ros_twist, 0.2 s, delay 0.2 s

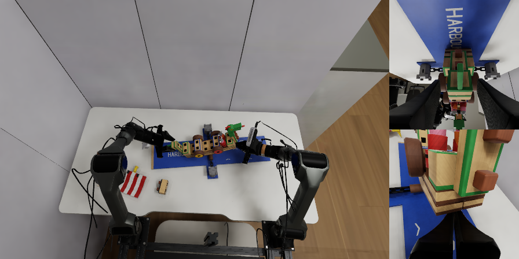R 389 -145 87, 37 84 -41, 93 -30 23, 0. L 370 162 112, 5 -72 -70, 100 8 -1, 50. Camera -82 42 1089, 48 1 -88, 2 -100 0

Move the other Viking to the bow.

right_twist: {linear: {x: 0.000, y: 0.000, z: 0.000}, angular: {x: 0.00, y: 0.00, z: 0.00}}
right_gripper: {position: 0.000}
left_twist: {linear: {x: 0.000, y: 0.000, z: 0.000}, angular: {x: 0.00, y: 0.03, z: 0.00}}
left_gripper: {position: 0.023}
